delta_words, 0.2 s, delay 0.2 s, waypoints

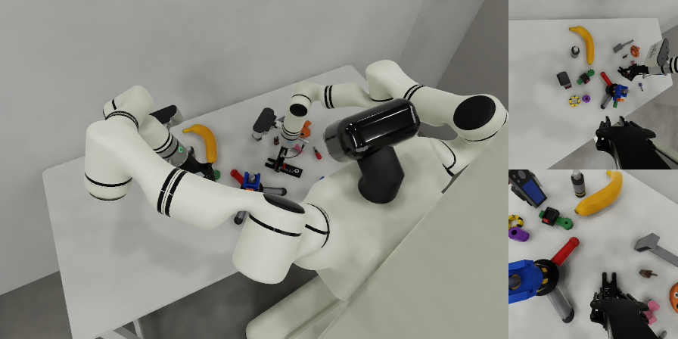R 88 1019 702, -12 99 5, 41 1 91, 36. L -127 820 508, 39 92 5, 91 -39 11, 27. Camera 1035, 0 83 56, 100 0 0

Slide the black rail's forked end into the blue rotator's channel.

R up 20 near 3 tipaway 0 close 36 L right 0 tipaway 0 close 1
